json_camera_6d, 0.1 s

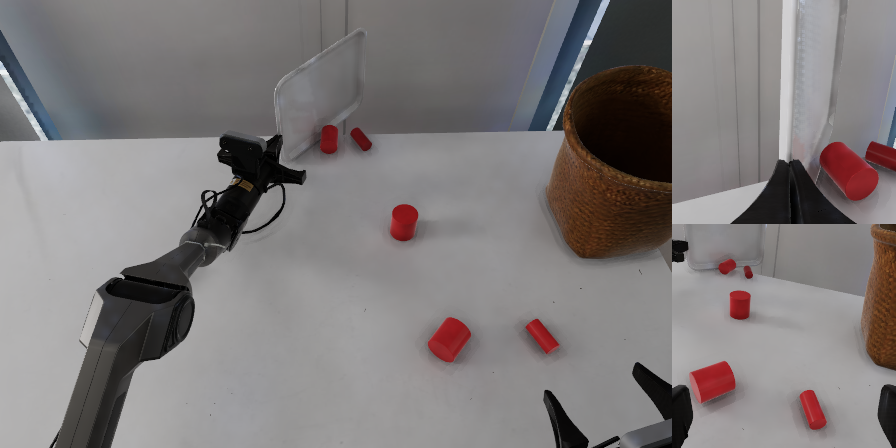R 286 182 556, -21 -57 79, 96 -28 6, 100. L -107 -153 949, 36 -73 59, 93 28 -22, 4. Camera 730, 0 -62 -79
{"right": {"position": [0.286, 0.182, 0.556], "rotation": [-0.187, -0.770, -0.610, 0.959, -0.277, 0.056], "gripper": 0.100}, "left": {"position": [-0.107, -0.153, 0.949], "rotation": [0.001, -0.627, -0.779, 0.934, 0.279, -0.223], "gripper": 0.004}}

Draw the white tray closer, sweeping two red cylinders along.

{"right": {"position": [0.286, 0.182, 0.556], "rotation": [-0.188, -0.770, -0.610, 0.959, -0.277, 0.055], "gripper": 0.100}, "left": {"position": [-0.073, -0.140, 0.934], "rotation": [0.003, -0.619, -0.786, 0.917, 0.315, -0.245], "gripper": 0.000}}
